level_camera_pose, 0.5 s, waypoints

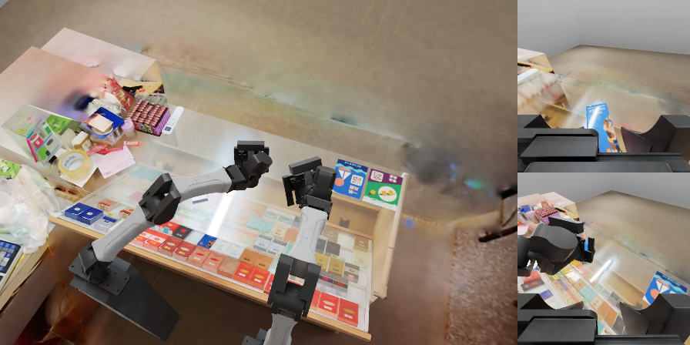R 123 1089 587, -28 59 76, 94 1 34, 72. L -30 1199 780, 3 38 92, 100 0 -3, 73. Camera 1223, 0 86 52, 100 0 0
R531772397472559576594501534072 L493800445503538592600500497073

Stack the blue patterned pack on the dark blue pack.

R531772397471559576594501535072 L492800445502538592600500498061
